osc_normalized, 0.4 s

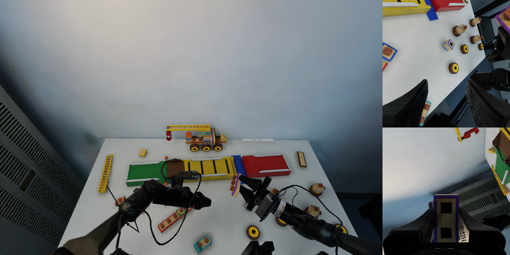R 226 -79 248, 59 80 7, -31 31 -90, 31. L 187 52 181, 16 -76 -63, -36 -64 68, 52. Camera -112 80 872, 70 2 -72, 1 -100 -1

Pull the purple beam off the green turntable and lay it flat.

[-0.251, -0.292, 0.469, 0.501, -0.060, -0.110, 1.00, -0.207, -0.220, 0.556, -0.457, 0.442, -0.019, -0.08]
